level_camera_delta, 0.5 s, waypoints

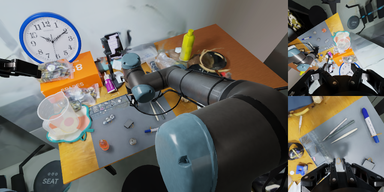R -60 747 458, 0 100 0, -18 0 -98, 27. L -344 338 306, 4 87 49, -100 1 6, 88. Camera 769, -2 83 56, 100 2 0

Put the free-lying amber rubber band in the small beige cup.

R500512498500500500501
